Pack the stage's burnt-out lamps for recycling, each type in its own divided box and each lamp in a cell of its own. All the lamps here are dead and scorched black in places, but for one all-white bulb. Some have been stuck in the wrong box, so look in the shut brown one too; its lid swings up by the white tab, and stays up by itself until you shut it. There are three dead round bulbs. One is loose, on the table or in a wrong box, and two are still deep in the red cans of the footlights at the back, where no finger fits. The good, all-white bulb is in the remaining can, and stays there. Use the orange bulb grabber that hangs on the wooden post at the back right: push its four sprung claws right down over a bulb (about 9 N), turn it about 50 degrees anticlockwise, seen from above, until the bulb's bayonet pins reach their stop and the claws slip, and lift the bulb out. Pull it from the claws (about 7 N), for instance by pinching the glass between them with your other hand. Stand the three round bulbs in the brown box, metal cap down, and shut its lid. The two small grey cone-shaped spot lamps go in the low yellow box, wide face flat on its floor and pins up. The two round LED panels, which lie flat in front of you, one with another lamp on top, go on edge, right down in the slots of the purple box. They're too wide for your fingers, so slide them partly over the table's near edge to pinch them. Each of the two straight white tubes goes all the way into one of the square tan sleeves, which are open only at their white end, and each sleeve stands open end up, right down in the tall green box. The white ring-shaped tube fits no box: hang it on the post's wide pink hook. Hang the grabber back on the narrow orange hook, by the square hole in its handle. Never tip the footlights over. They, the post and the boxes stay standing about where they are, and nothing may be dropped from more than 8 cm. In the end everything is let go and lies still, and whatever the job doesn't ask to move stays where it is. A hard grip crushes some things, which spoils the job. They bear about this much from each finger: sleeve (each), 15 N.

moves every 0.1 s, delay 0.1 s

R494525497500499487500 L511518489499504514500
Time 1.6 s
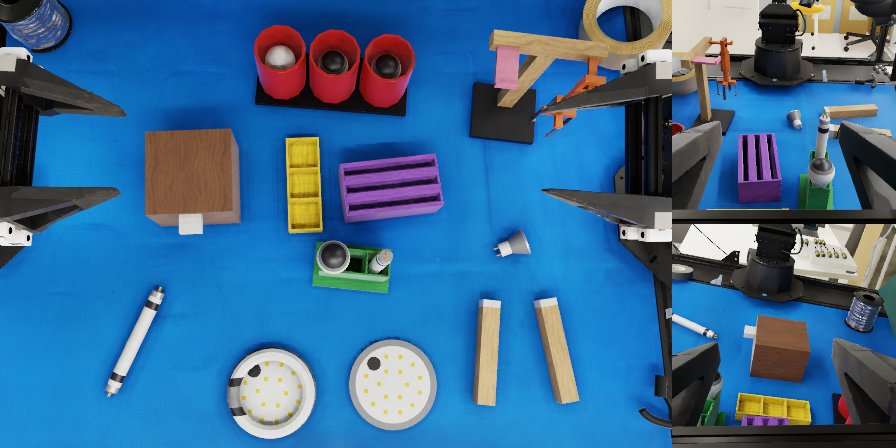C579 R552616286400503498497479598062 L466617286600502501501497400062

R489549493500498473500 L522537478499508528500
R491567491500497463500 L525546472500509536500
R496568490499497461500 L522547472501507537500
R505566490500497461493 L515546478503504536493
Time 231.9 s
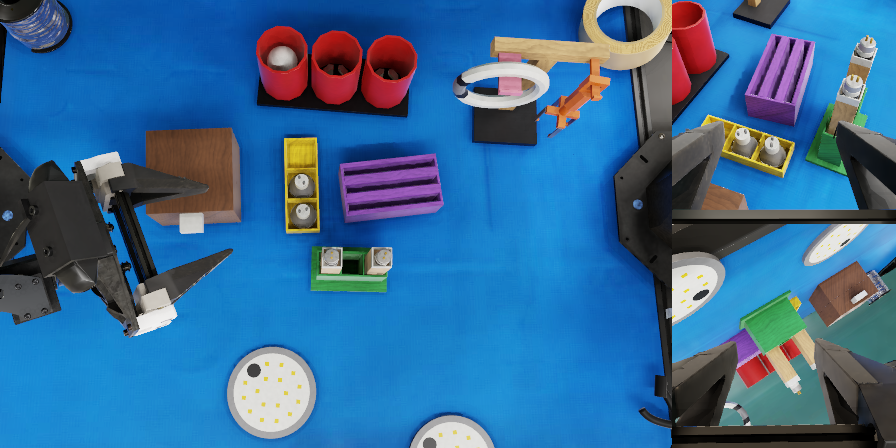C579 R538669189444545569427434484042 L483637276585539535538500408059

R510523493493494549495
R514528497490491546500
R517532499488489542500
R516529501488488535500
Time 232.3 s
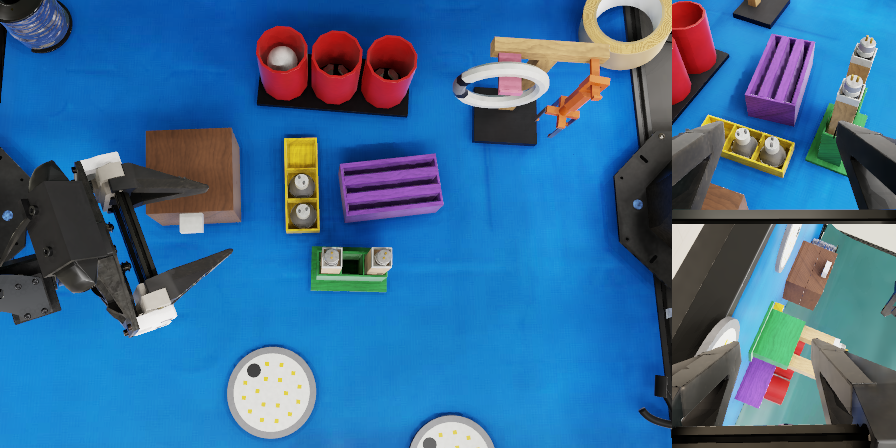C579 R542682190423516562474404492038 L483637276585539535538500408059

R516525501489488530500
R510512499493492518500
R505500496497495509500
R502491494498497505500
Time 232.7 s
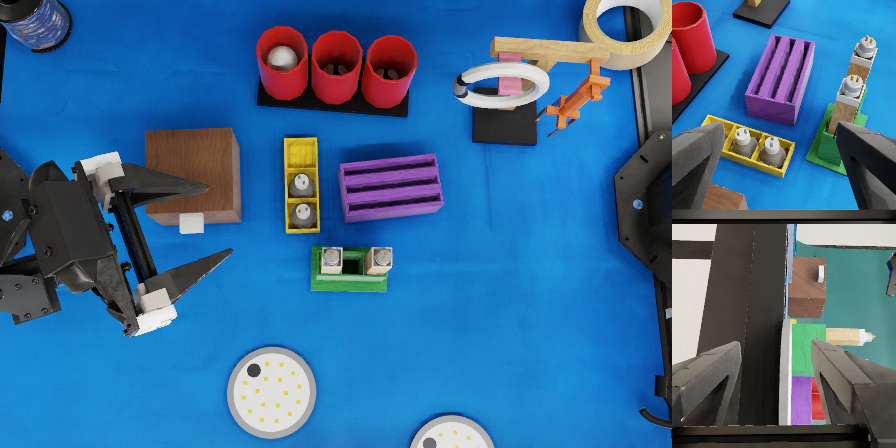C579 R546690191416502554497400498038 L483637276585539535538500408059

R501491494498498504500
R501491495498499504500
R502491494498498503500
R501491495498499503500
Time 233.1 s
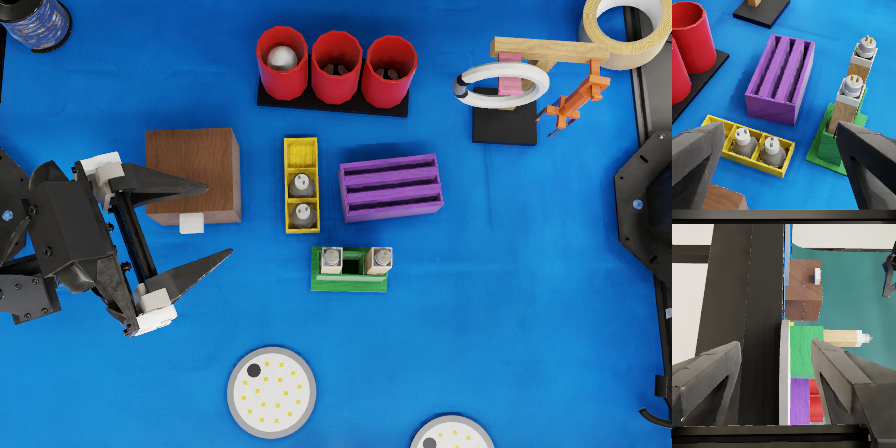C579 R546689191415500553499400498038 L483637276585539535538500408059

R502493496
R501494497
R499495498
R499496498
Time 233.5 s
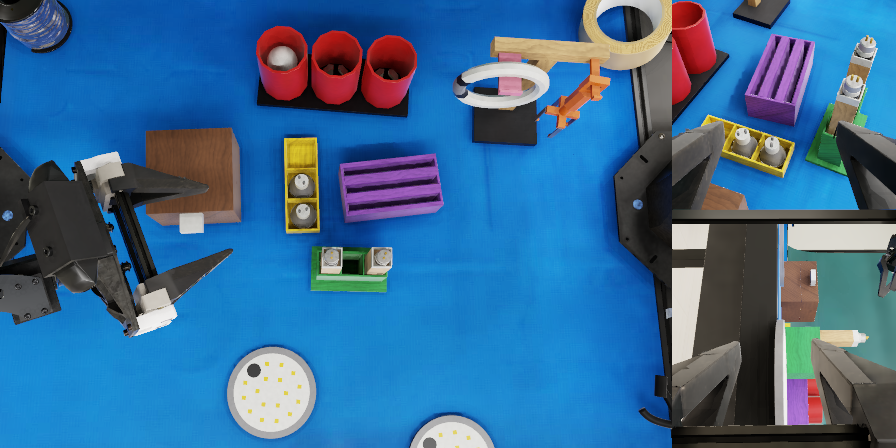C579 R546689191415499553500400499038 L483637276585539535538500408059

R499496498
R499497498
R500497499
R500498499
R500498499
hold
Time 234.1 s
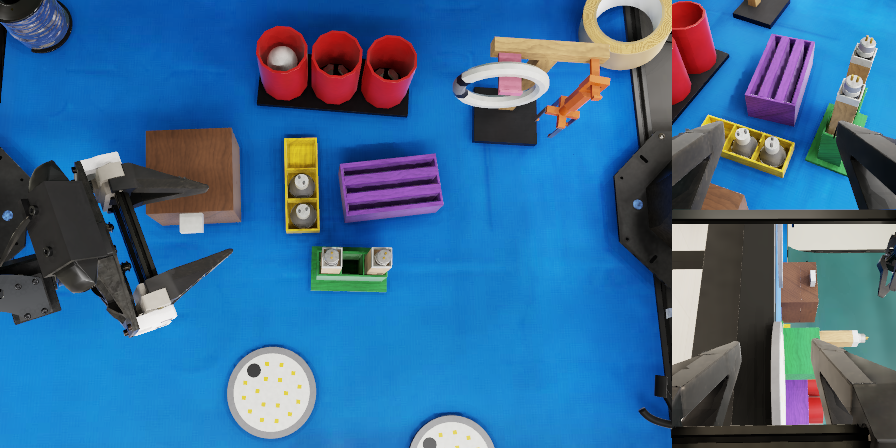C579 R546688190415500553500400500038 L483637276585539535538500408059

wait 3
R500499508501500499500
R500498515503500499500
R499500520503500499500
R498502521
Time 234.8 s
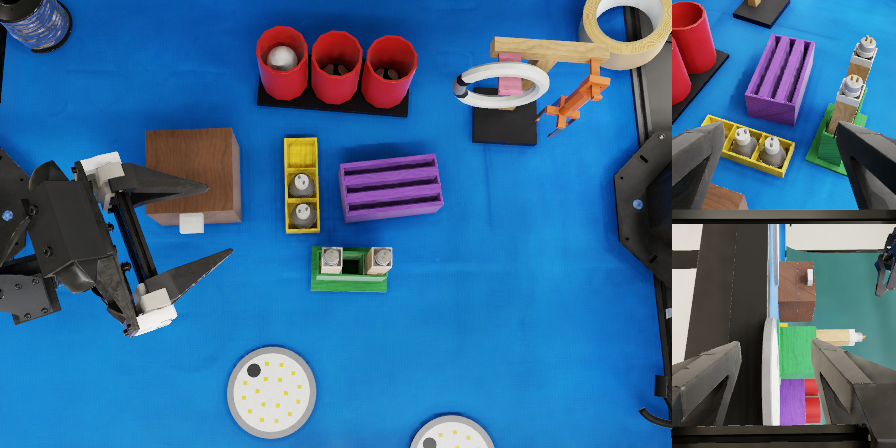C579 R547687193415499552500400498038 L483637276585539535538500408059

R498503518
R497503517
R497503515
R496503515
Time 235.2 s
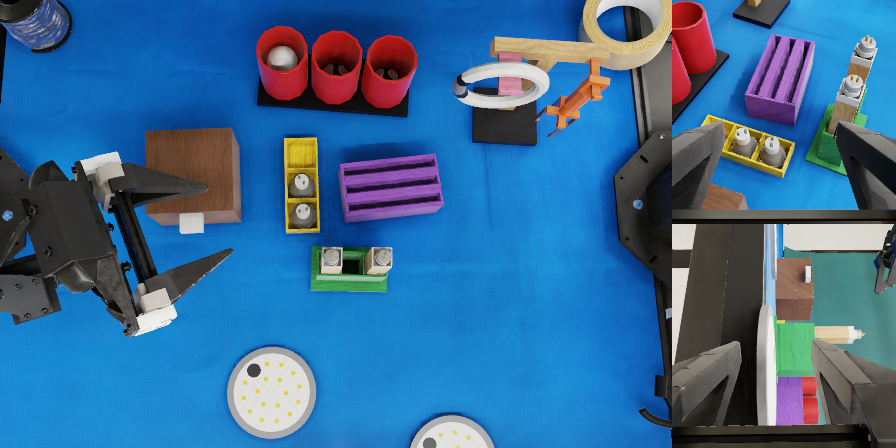C579 R547686196414499551500400498038 L483637276585539535538500408059

R496504516
R496504516
R496505512499501500500
R496505509
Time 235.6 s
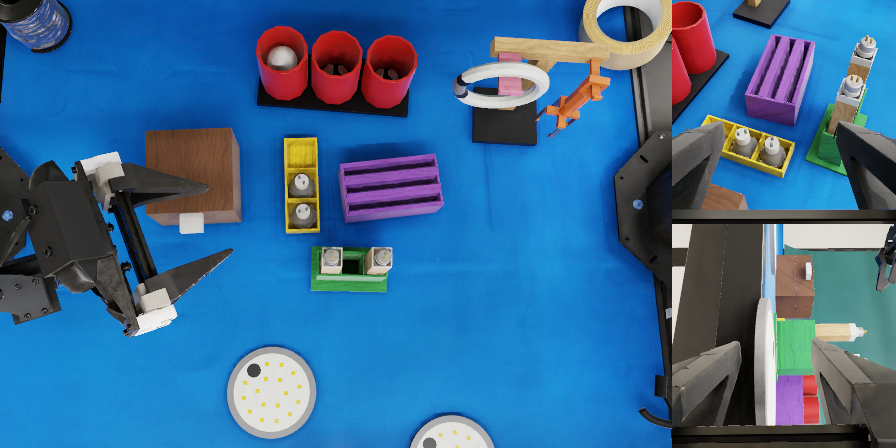C579 R546687199414499551501400500038 L483637276585539535538500408059

R497505507
R497504507
R497504507500501499463
R497504507500501499463
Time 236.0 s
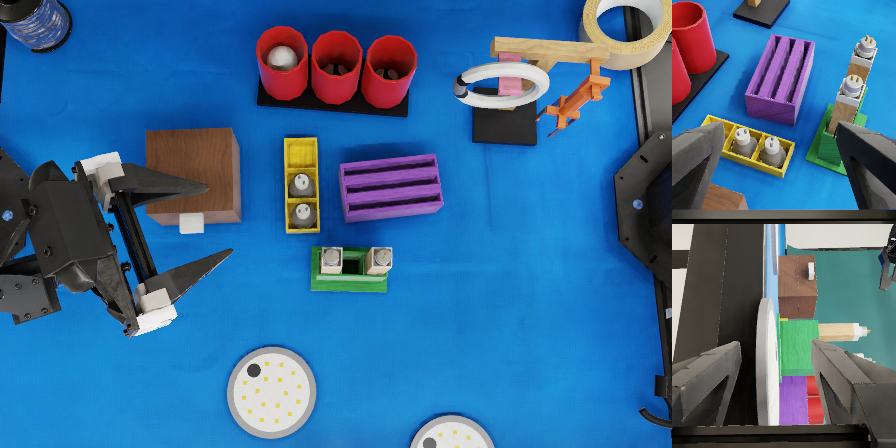C579 R546687199414500551500400501015 L483637276585539535538500408059

R498505508501501499476
R498503507501501500495
R498502504500501500495
R499502502
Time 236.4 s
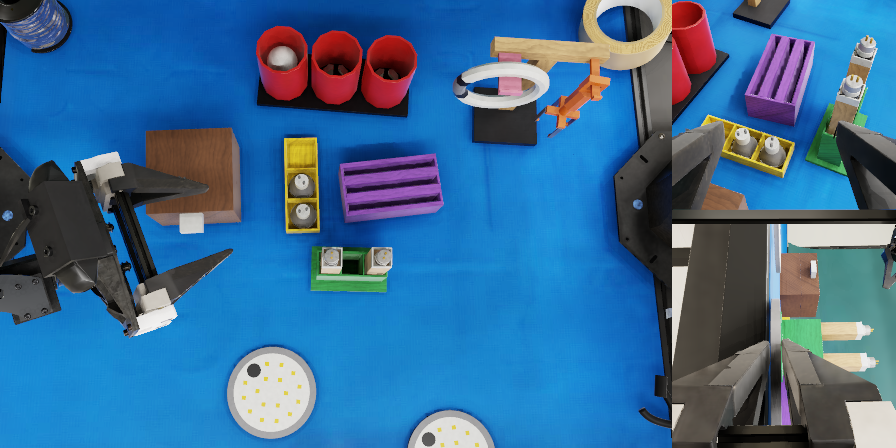C579 R545687200414500552500400500006 L483637276585539535538500408059

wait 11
R500488500
R500476500499500500496
R500449500
R500430500501500500496
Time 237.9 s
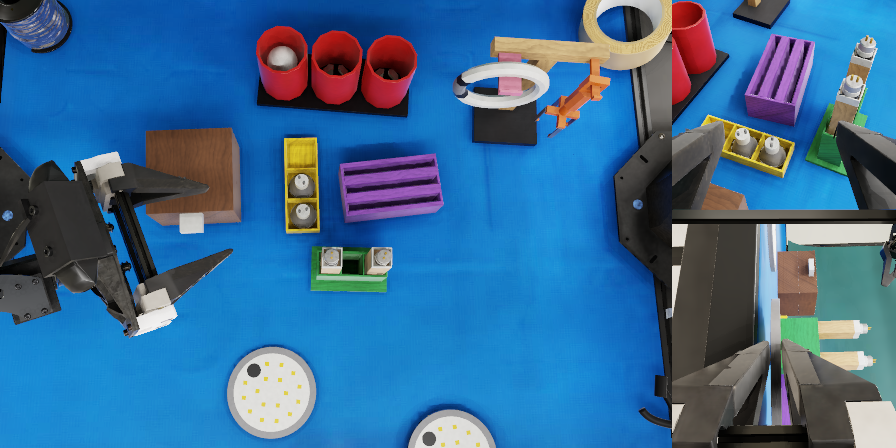C579 R545678200415501552500400502005 L483637276585539535538500408059

R497424515501503495496
R494427529499506490496
R490451554495512480496
R487473572492517473496
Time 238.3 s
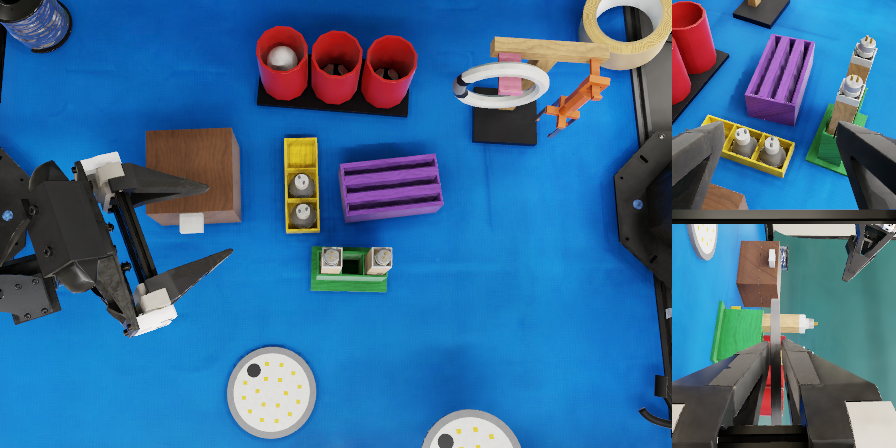C579 R544658208419512557488401504005 L483637276585539535538500408059

R491493582488518469496
R496503585484518468496
R504508582477517469496
R509510579472516471496
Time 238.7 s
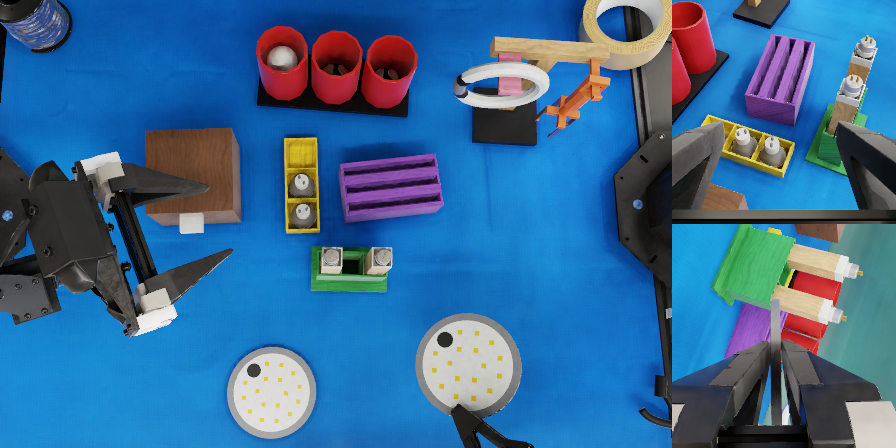C579 R541656237445550567456415527005 L483637276585539535538500408059

R510508571466515476496
R510505564462515481496
R503500554459514490496
R498496546457513497496
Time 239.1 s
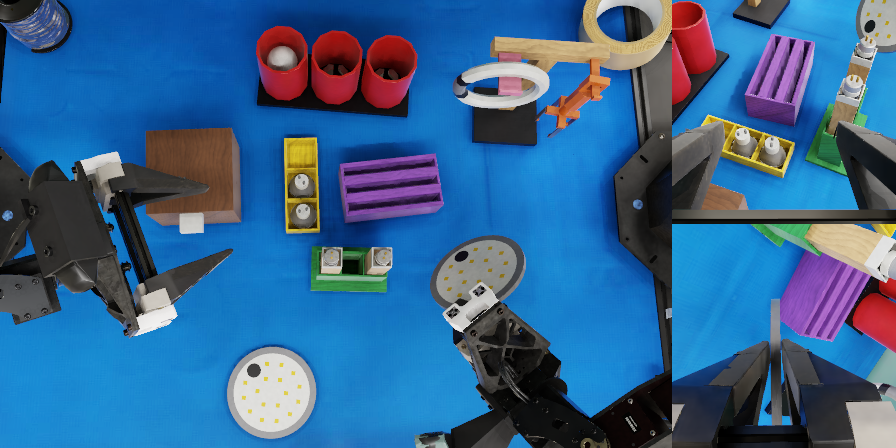C579 R542656263474589539449454572005 L483637276585539535538500408059

R487488540458513507496
R479483537460515514496
R468475538465517522496
R462471541469518527496
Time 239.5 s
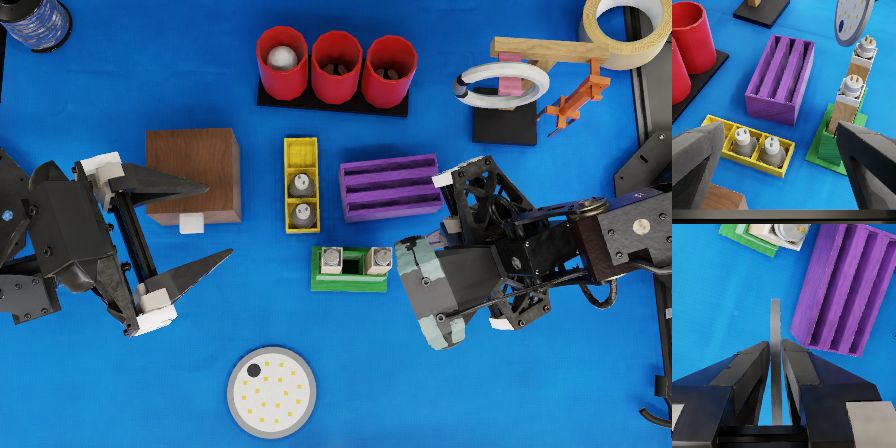C579 R535649276465594504466483593005 L483637276585539535538500408059

R463485538477516526496
R468501534483515523496
R483518519491509512496
R495527506496504503496
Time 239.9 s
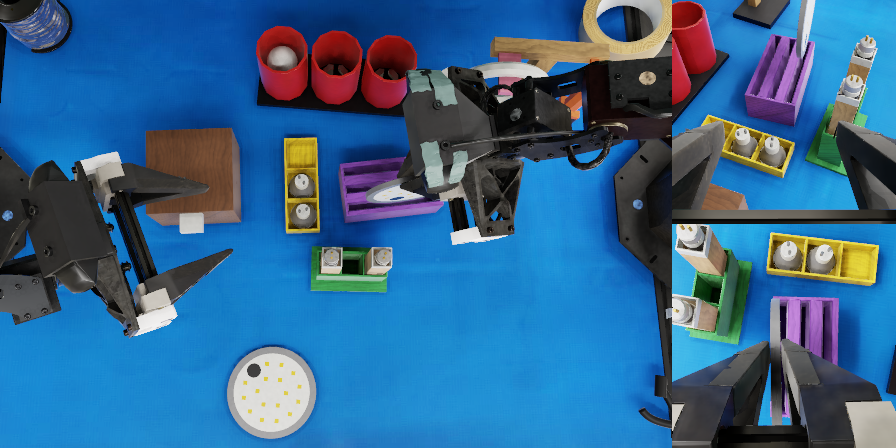C579 R525646288440580493487499599005 L483637276585539535538500408059

R497522499499500499496
R495513498500499501496
R495508498
R496508498
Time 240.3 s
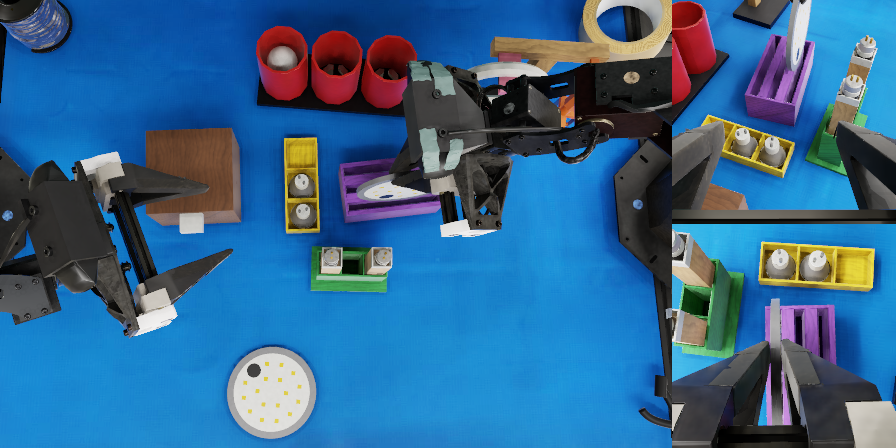C579 R524648288439579493488500599005 L483637276585539535538500408059

R497508498
R498509498
R498508498
R498509498
R499507498
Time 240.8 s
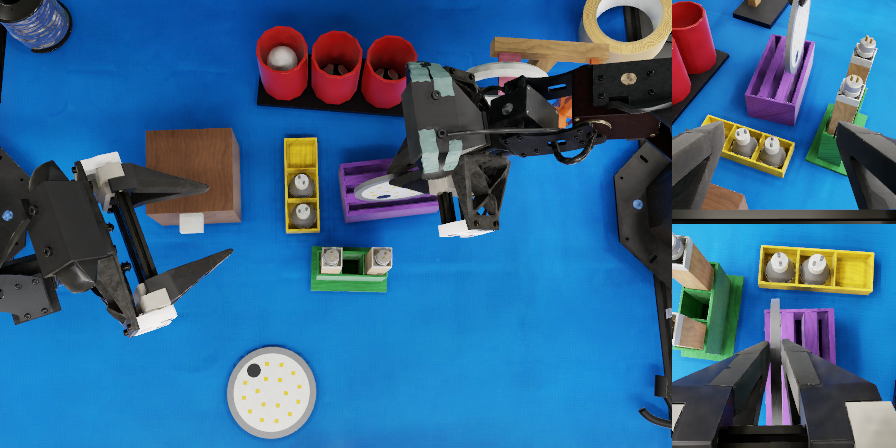C579 R524649288439579493487500599005 L483637276585539535538500408059

R499504498
R500502498
hold
hold
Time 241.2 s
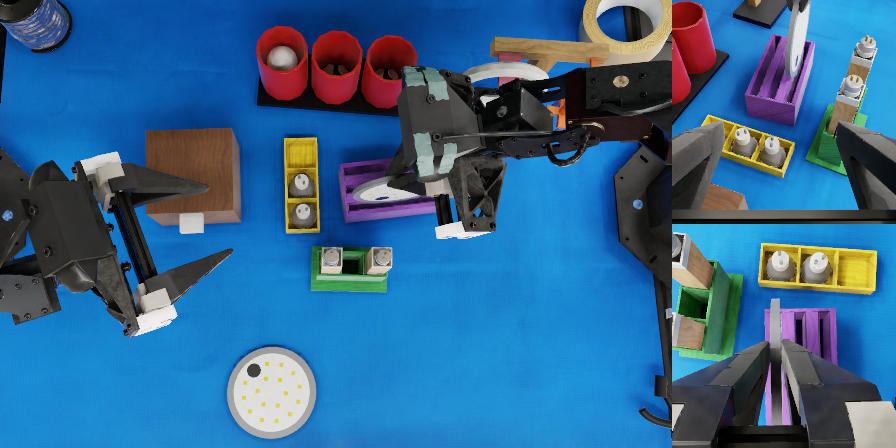C579 R524650288439579492487500599006 L483637276585539535538500408059

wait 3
R500503500499500499496
R500506499499500498496
R500507500
R500507501500500498496
R500507501500500498496
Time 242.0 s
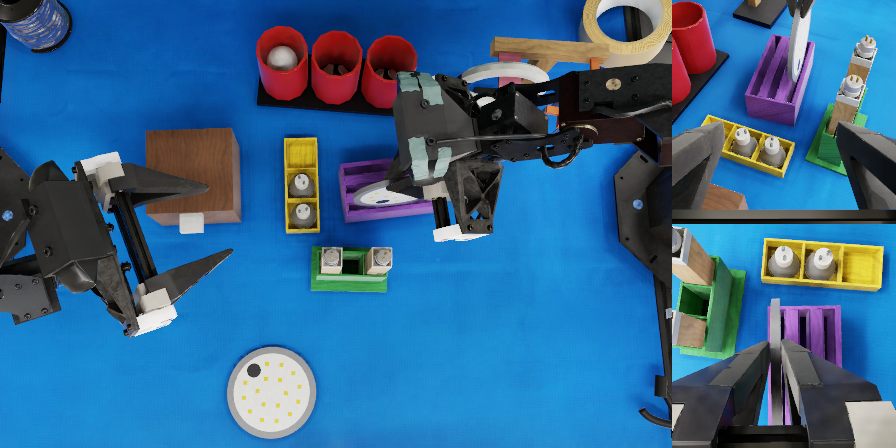C579 R524652288441580492487500599006 L483637276585539535538500408059

R500507501500500498496
R500505501
R501502501
R500500501
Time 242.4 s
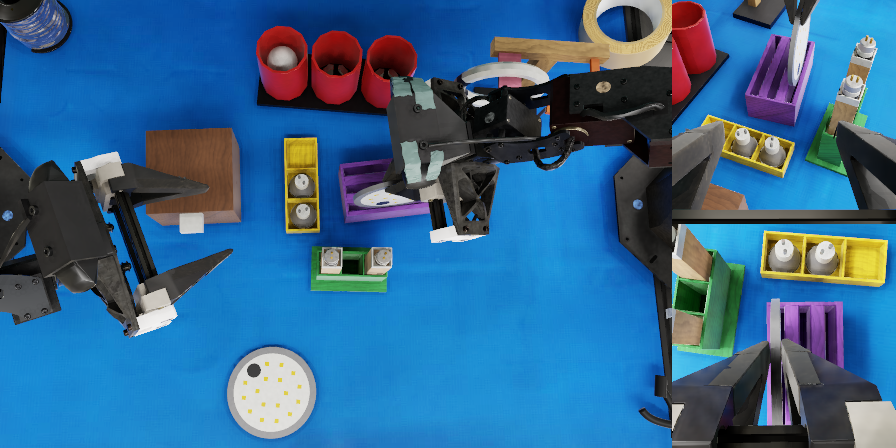C579 R524654288442581492486500599006 L483637276585539535538500408059

hold
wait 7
R502508499500501498496
R503514498500500497496
R503512499
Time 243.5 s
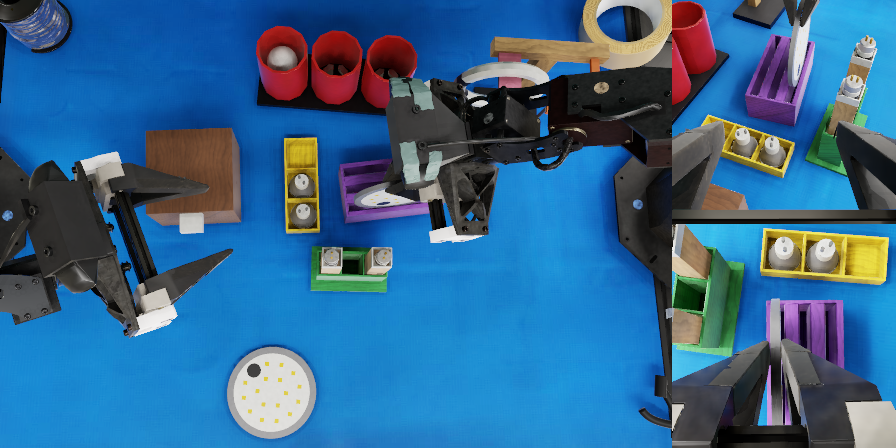C579 R524657288444583492487501599006 L483637276585539535538500408059

R501512499
R500512499501500500496
R500511499
R499509499501501500496
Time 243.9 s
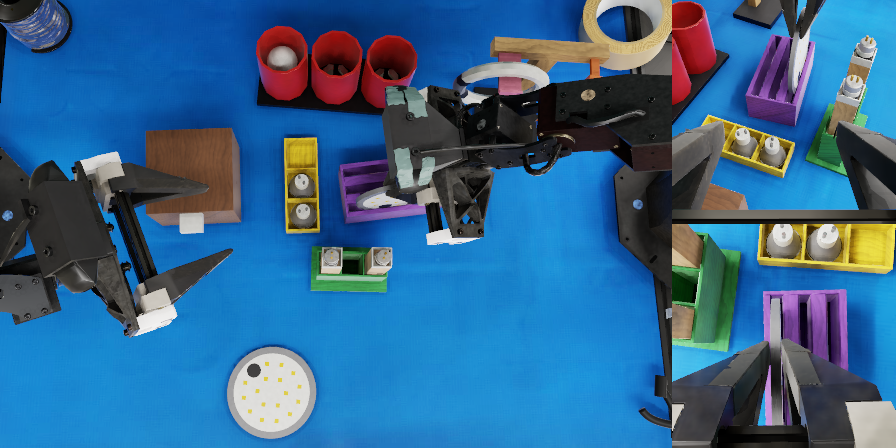C579 R524660288445583492487501599006 L483637276585539535538500408059

R499509498
R500509498
R500508498501500500496
R498504499501500501496
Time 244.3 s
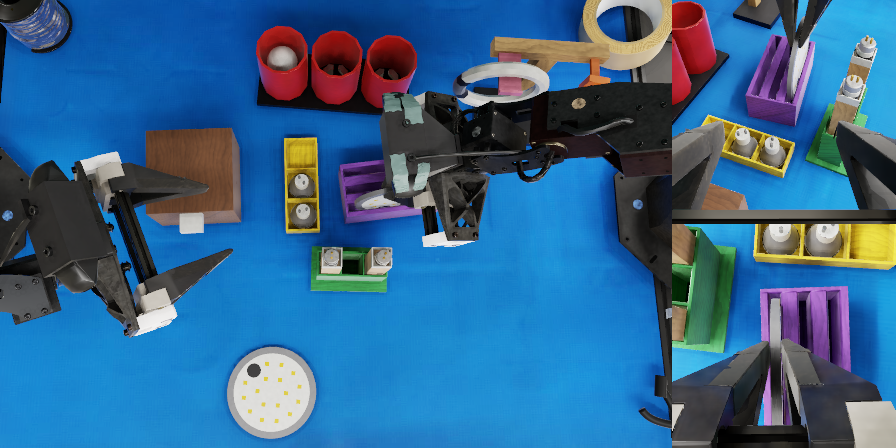C579 R524663288445583493488500599006 L483637276585539535538500408059

R496500500502500502496
R497499500
R498499500
hold
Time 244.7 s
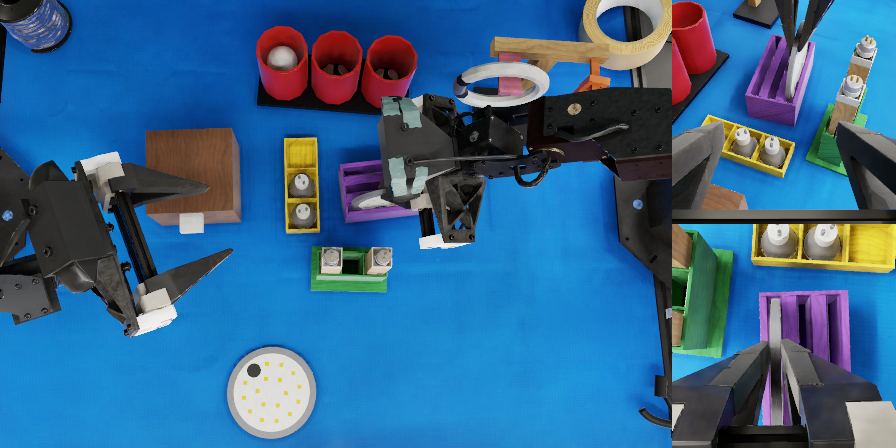C579 R523664288444583494489499599006 L483637276585539535538500408059

hold
hold
hold
hold
hold
